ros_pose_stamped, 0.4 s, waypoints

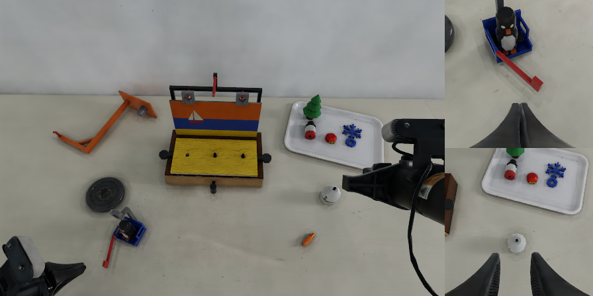R 326 -266 235, 64 0 -77, 1 -100 0, 25. L 196 266 59, 51 -50 -70, -70 -71 0, 0. Camera 91 -20 628, 58 2 -81, 4 -100 0
right_pose: {position: {x: 0.3265, y: -0.2655, z: 0.2347}, orientation: {x: -0.940, y: -0.004, z: -0.342, w: 0.000}}
right_gripper: {position: 0.0249}
left_pose: {position: {x: 0.1963, y: 0.2656, z: 0.0588}, orientation: {x: 0.853, y: -0.349, z: 0.359, w: 0.145}}
left_gripper: {position: 0.0000}

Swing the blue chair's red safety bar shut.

right_pose: {position: {x: 0.3264, y: -0.2655, z: 0.2345}, orientation: {x: -0.940, y: -0.005, z: -0.342, w: 0.001}}
right_gripper: {position: 0.0251}
left_pose: {position: {x: 0.2076, y: 0.2527, z: 0.0450}, orientation: {x: 0.854, y: -0.346, z: 0.359, w: 0.146}}
